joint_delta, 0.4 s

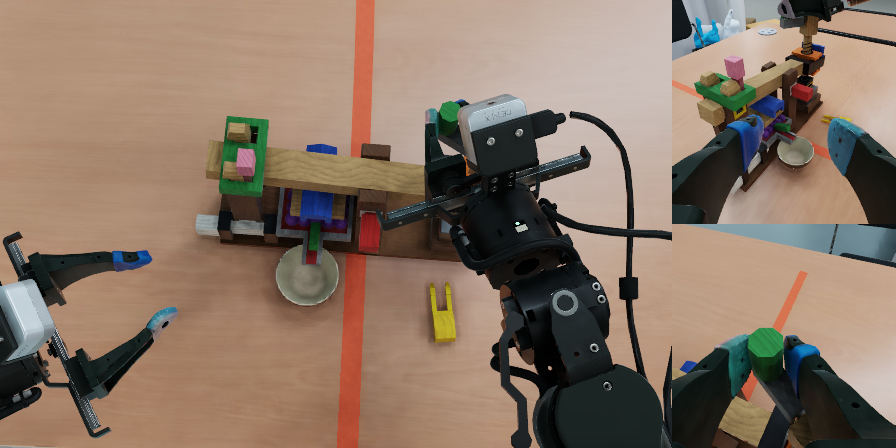R joints -4 16 -18 103 14 -1 -21, 346 -77 212, 88 32 -34, 34 -94 -1, 17. L joints 14 -66 38 85 -20 -24 -56, 202 151 202, 49 -87 -10, -87 -49 -4, 40. Camera 44 4 914, 29 1 -96, 3 -100 0

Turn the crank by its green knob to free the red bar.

R529516521470525525502497 L500500500500500500500501
